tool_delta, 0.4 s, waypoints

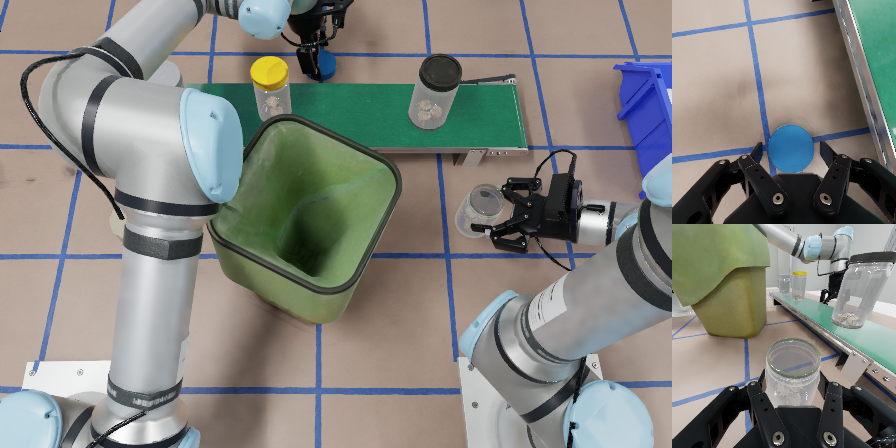R 288 868 386, -84 45 30, 34 0 94, 71. L -8 906 752, 24 97 -5, -16 -1 -99, 88. Camera 926, 2 93 38, 100 -3 0

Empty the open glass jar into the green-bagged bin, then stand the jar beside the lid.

R500500500500500500460 L504500484500500500500
